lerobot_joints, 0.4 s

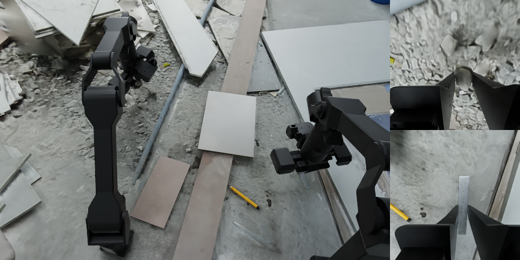R joints 9 98 67 -60 0 -16, 289 -184 61, -1 0 -100, 42 -91 0, 11. L joints 17 141 129 -69 0 119, 493 383 44, 15 5 -99, -97 22 -13, 21. Camera -117 -5 716, 57 16 -81, 27 -96 0
{"right_j1.pos": 8.9, "right_j2.pos": 97.7, "right_j3.pos": 66.8, "right_j4.pos": -59.7, "right_j5.pos": -0.1, "right_j6.pos": -15.8, "right_grip.pos": 13, "left_j1.pos": 17.2, "left_j2.pos": 141.4, "left_j3.pos": 128.8, "left_j4.pos": -68.5, "left_j5.pos": 0.2, "left_j6.pos": 119.5, "left_grip.pos": 25}

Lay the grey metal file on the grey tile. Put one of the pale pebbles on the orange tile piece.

{"right_j1.pos": 8.9, "right_j2.pos": 97.2, "right_j3.pos": 68.2, "right_j4.pos": -61.5, "right_j5.pos": -0.1, "right_j6.pos": -15.8, "right_grip.pos": 3, "left_j1.pos": 17.2, "left_j2.pos": 141.7, "left_j3.pos": 130.8, "left_j4.pos": -70.4, "left_j5.pos": 0.2, "left_j6.pos": 119.5, "left_grip.pos": 16}
